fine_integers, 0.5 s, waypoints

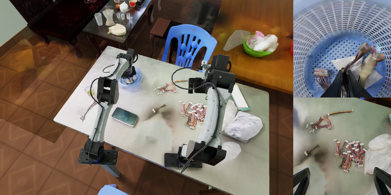R 273 -275 311, 49 -1 -87, -1 -100 1, 97. L 544 121 23, 24 7 -97, 31 -95 0, 9. Camera -187 -35 956, 52 2 -85, 5 -100 1
27323,-27533,31139,30302,-110,7915,9712,54379,12125,2310,-30426,-4917,-3830,907

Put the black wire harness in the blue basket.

27315,-27524,31145,30304,-97,7920,9810,54366,12118,5161,-30511,-4896,-4402,2133
